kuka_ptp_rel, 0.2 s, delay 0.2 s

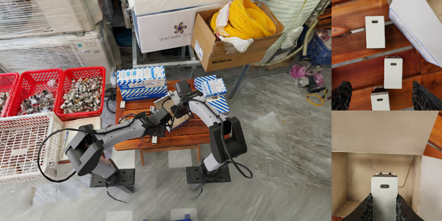R joints 20 88 59 -43 -7 -11, 302 -98 93, 25 21 -95, 53 -84 -5, 22. L joints -52 85 51 -40 -14 -39, 219 17 75, 36 -7 -93, -19 -98 0, 61. Camera -166 -27 983, 48 -1 -88, -3 -100 -1

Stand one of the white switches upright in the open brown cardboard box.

R: PTP_REL {A1 -0.02, A2 0.15, A3 -0.24, A4 0.24, A5 0.10, A6 0.18}
R: GRIP(12.2)
L: GRIP(60.1)
